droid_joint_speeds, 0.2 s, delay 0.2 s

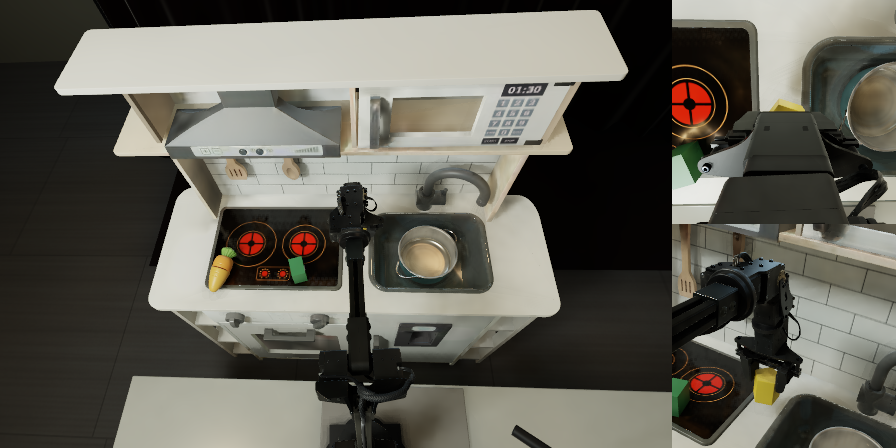R joints 1 11 -10 -2 79 3, 370 -1 134, 17 -3 -98, -5 -100 3, 38. Camera 0 -1 797, 50 5 -86, -1 -100 -7

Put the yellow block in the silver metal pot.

[-0.02, 0.03, -0.04, -0.01, 0.03, 0.00, 1.00]
